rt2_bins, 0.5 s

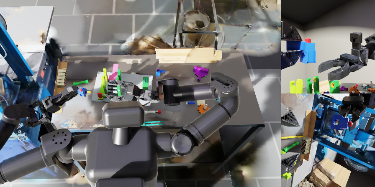R 354 89 213, 35 91 -24, 89 -24 38, 56. L 312 235 282, 48 -85 21, 22 -12 -97, 19. Camera -323 -65 1276, 52 -1 -85, -2 -100 0

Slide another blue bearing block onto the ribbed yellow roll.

0 161 79 127 103 145 129 136 137 123 73 137 142 138 245
